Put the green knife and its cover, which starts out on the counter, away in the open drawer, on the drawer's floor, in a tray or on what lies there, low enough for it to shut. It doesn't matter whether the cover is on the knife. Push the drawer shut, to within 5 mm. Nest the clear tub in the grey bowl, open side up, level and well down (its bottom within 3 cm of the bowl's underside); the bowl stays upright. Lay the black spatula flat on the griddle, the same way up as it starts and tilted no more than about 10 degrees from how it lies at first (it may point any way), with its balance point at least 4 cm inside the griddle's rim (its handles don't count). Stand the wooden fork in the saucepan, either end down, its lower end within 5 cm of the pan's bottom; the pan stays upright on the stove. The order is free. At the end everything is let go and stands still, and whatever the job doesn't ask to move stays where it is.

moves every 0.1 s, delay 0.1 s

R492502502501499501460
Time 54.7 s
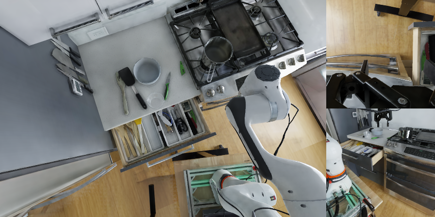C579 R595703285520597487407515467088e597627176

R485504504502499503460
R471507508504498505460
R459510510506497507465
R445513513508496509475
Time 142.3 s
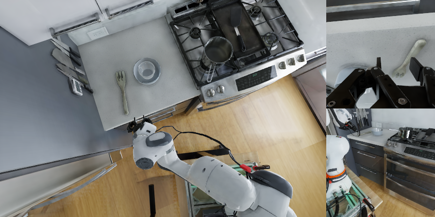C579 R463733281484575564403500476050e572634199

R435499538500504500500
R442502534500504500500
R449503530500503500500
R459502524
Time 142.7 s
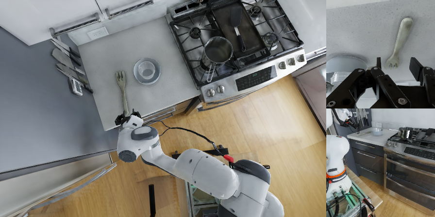C579 R447729291486574566402500480050e561641206

R467502520
R477502514
R484503510
R489504507
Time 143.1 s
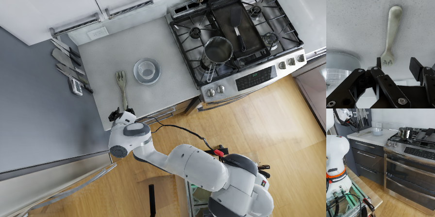C579 R441729294486574566402499481050e556645210

R491504505
R492504504
R493503504
R495502503
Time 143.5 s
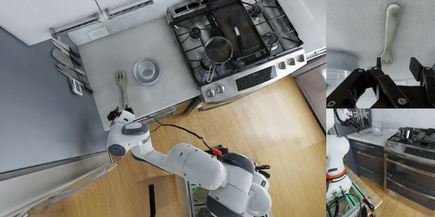C579 R440729295487574566402500481050e555646210

R497501502
hold
hold
hold
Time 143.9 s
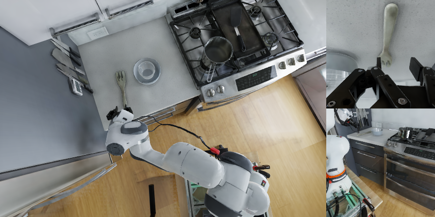C579 R439730296487574566402500481050e554647211

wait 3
R500508503
R500515505
R499528511
R497537516
R495543522
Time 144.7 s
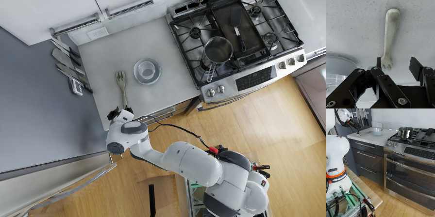C579 R439735296488575565402501481050e553649212

R492546524502500502500
R491542523502499503500
R490536520502499504500
R490526517502499504500
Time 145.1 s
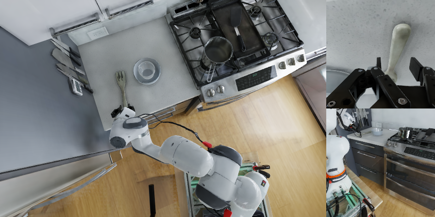C579 R439750302490576564402503481050e548656217

R491518514502499504500
R492508510503499504500
R494502507503499504500
R495499505503499504500
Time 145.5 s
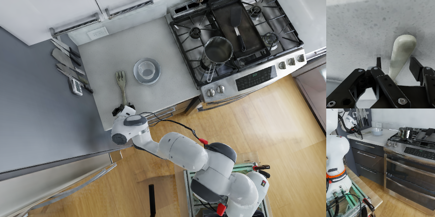C579 R439755304490576564402503481050e546659219

R496498504502499504500
R496498504502500504500
R496499504502500504500
R497499504502500503500
R497499503502499503500
R497499503502499503500
R497500503502499503500
R497500503502499503500
R497500503502499503500
R497499503502499503500
R497499503502499503500
R498500503502500503500
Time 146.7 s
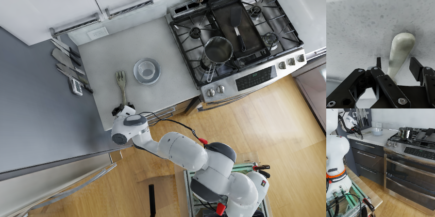C579 R438754305489575565402502481050e546660219

R498500502501500503500
R498500502
R498500501
R498500501
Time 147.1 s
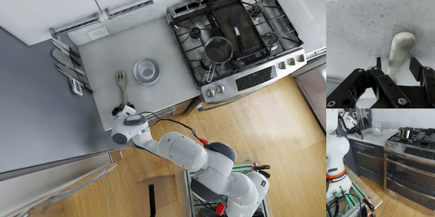C579 R438755305489575565402502481050e546660219

R498500502
R498500502
R498500502
R498500502
R498500502
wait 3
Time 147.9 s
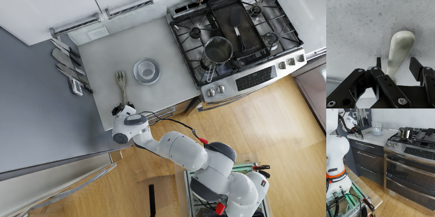C579 R437755306487575565402500481050e546660220

hold
hold
hold
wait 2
R502500499500500499460
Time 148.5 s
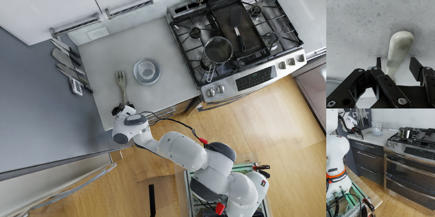C579 R437755306487575565402499481050e546660220

R502500499500500499460
R501500499500500499460
R502500499500500499463
R502501498500500499473
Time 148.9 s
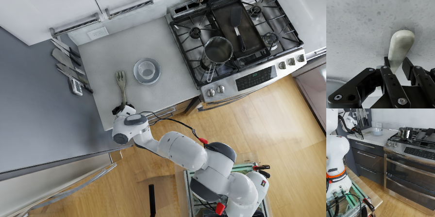C579 R437754306487574566402499481023e546660220

R502501498500500499477
R502501499500500499477
R502501499500500500477
R502501499
R502501499
R502501499
R502501499
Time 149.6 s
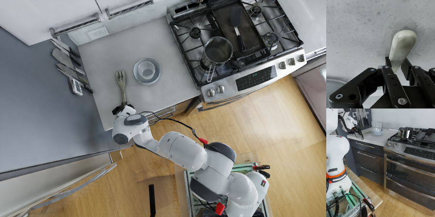C579 R437754306487574566402499481023e546660219

R502494498
R502487498
R502473498
R502461498
R503449498
R504444497
R506447496498500497490
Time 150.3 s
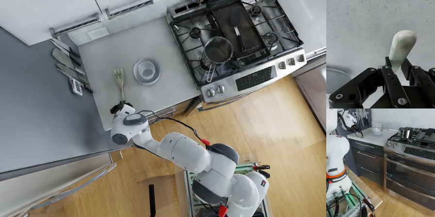C579 R436745306485573567402497480023e547657218

R507452496498500496490
R507463496498500496490
R506471497497500497490
R505482498497500497490
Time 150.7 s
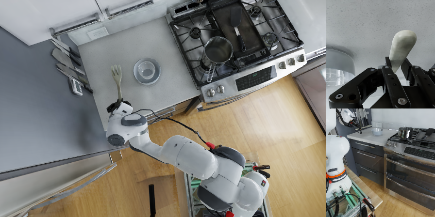C579 R436732306485572567402498480023e550652215

R505490498497500497490
R505494498497500497490
R504496498497500497490
R504496498497500497490
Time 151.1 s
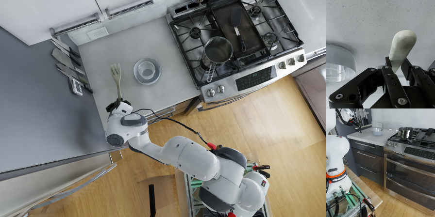C579 R436729306485572567402498481023e551651215

R504496498497500497490
R504496498497500497490
R504496498497500497490
R503495499498500498490
R502495499
R501497500
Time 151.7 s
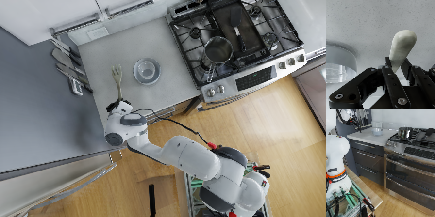C579 R437729305486574566402499481023e552651215

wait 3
R508497501
R515494502
R528490504
R539488504499499499490
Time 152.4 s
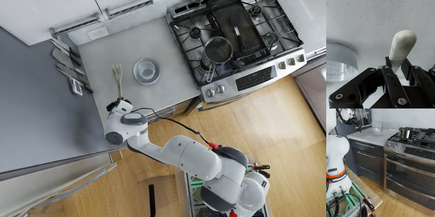C579 R439727307487574566402500481023e553650215

R553483505
R563480505499497500490
R573477505499496501490
R581475504499496501490
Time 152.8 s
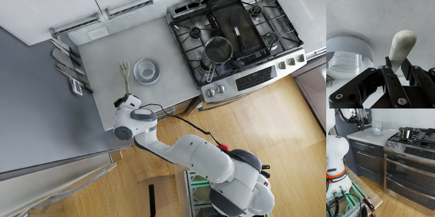C579 R454721312488575565402501481023e563643212

R585475503499496501490
R587474502499496501490
R587475502499496501490
R587476503499497501490
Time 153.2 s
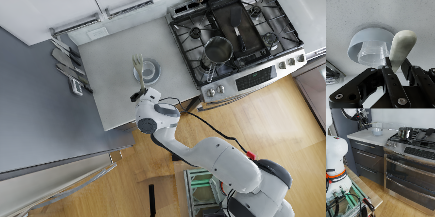C579 R478713317487576563403501478023e576635205

R587479504500497502490
R586481504500497502490
R586484505500497502490
R586486506500497502490
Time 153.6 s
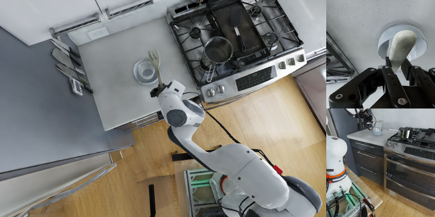C579 R500707320486577562403501476023e586630196

R585488507501497502490
R585490508501497502490
R584493509501497502490
R583495509501498502490
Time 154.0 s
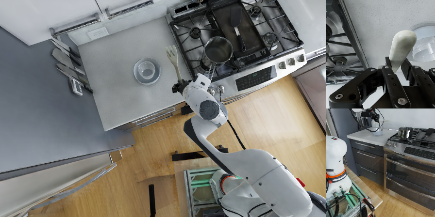C579 R529704325484579560404501473023e595628188

R582497510502498502490
R580498510502498502490
R578498510502497502490
R577498511501497502490
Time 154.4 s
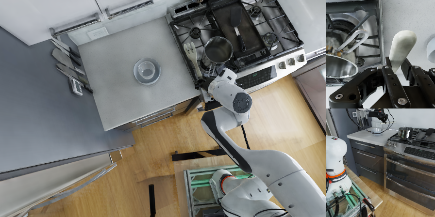C579 R556704329484579559404502471023e601628184

R575498511501497502490
R573498511501498502490
R566499510
R560498510500498502490
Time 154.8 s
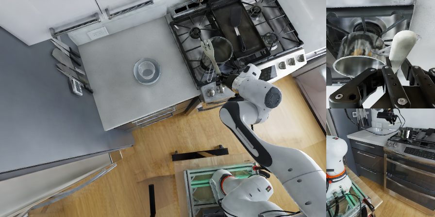C579 R580704333482579559405501469023e607628183

R548497514
R539496518
R524496518495499499490
R514498518490500497490
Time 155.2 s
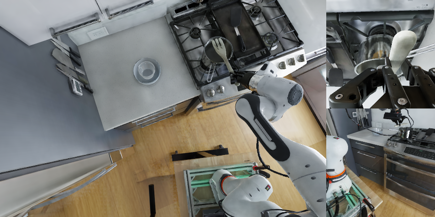C579 R592703335480579558405500467023e609628184

R505499521485501494490
R502501526481502491490
R502504531477503489490
R503506536475504487490
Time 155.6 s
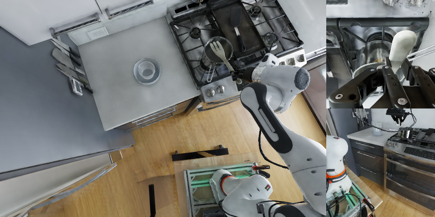C579 R592703336479587544407496463023e605629191

R505508538477505487490
R505509539479506487490
R506509536482506488490
R508508533485506489490
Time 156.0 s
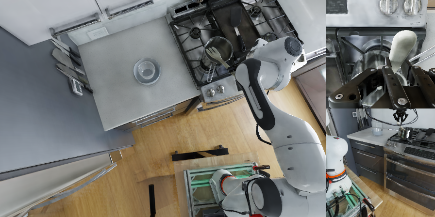C579 R589705342488597519407496463023e593633209

R510505529489506491490
R511503525492506492490
R511500519495505494490
R511499515497505495490
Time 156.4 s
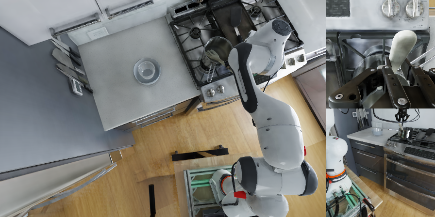C579 R589707346494599509407497463023e587639221

R511498512499505496490
R511498510500505497490
R510498509501505497490
R510498509501505498490
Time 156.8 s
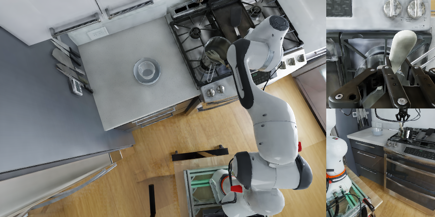C579 R589707347495600507407498463023e586641224

R509498509501505498490
R509498508501505498490
R509499508501505498490
R509499508501505497490
R509499508501505497490
R509499508501505497490
R509499508501505497490
R509499508501505497490
R509499508501505498490
R508499507501503498490
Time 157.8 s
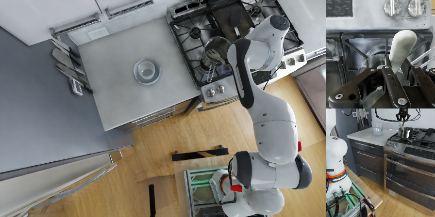C579 R590707348495600508406498465023e586641224

R506500505
R504500503
R502499502
R502499502
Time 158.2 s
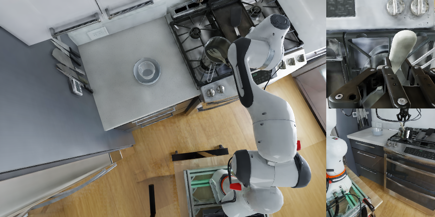C579 R591707349496600508406499467023e585642225

R502499502
R502499501
R502500501
R502500501
R502500501
R502500501
R502500501
R502500501
R502500501
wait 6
R499500500500500500540
R499500500500500500540
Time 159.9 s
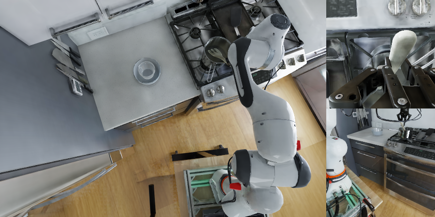C579 R592707349497600508405500467023e585642225

R499500500500500500540
R499500500500500500540
R499500500499500500540
R499501499499500500537
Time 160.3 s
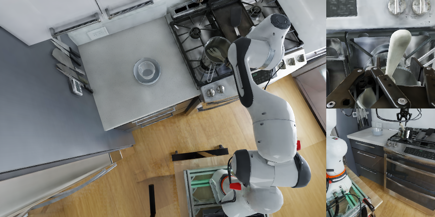C579 R592707349497600509405500467056e585642225

R499501499499500500528
R500501498499500500518
R500501498499500500509
hold
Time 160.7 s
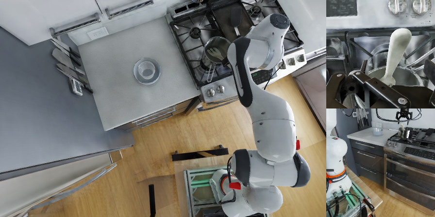C579 R592707350497600509405500467088e585642225

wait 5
R500500498
R500491497501500501500
R500483496503500501500
R501469493506500502500
R501456489508500504500
R504451478511500505500
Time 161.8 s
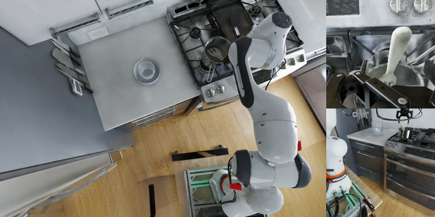C579 R593701350498599512405502468088e587640222

R506451467513500507500
R507464457512499507500
R505476450511499508500
R502488453509498508500
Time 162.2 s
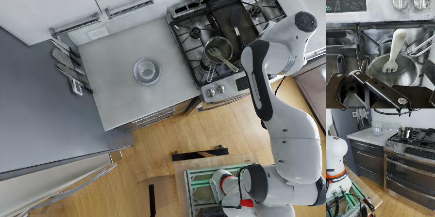C579 R598687344497597523405504470088e593634211

R497496459507498507500
R492501470505497506500
R489504480504497504500
R488505488503498503500
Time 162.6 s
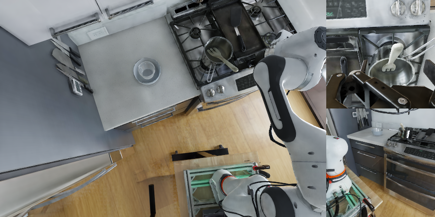C579 R600684335492596528405501469088e600630199

R489505492502498502500
R490504494502499502500
R491503495502499502500
R492502495502499502500
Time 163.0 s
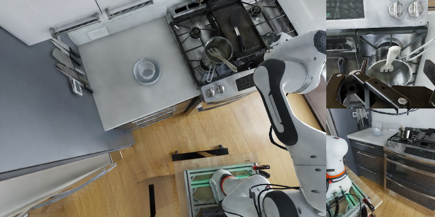C579 R599685335492596528405501469088e601629197

R493502495502498502500
R493502495502498502500
R493502495502498502500
R493502495502498502500
R493502495502498502500
R493501495
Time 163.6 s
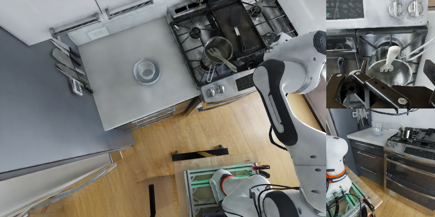C579 R599685334492596528405501469088e601629197

R495500495
R497499496
R499500498
hold
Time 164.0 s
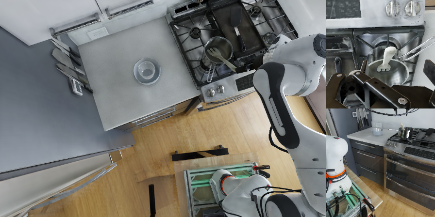C579 R597685333490595529405499468088e602629195

hold
hold
hold
hold
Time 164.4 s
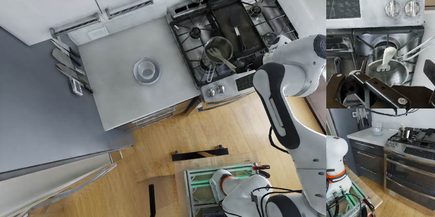C579 R597685333490595529405499468088e602629195

hold
hold
hold
hold
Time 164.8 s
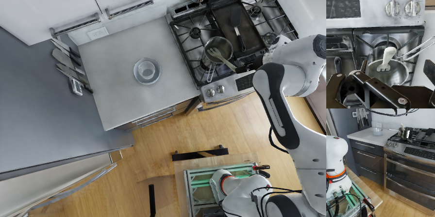C579 R597685333490595529405500468088e602629195

hold
hold
hold
hold
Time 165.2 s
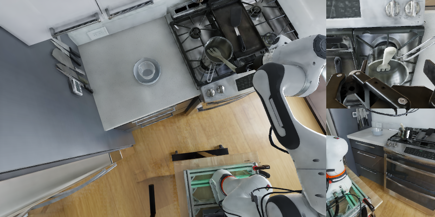C579 R597685333490595529405500468088e602629195

hold
hold
hold
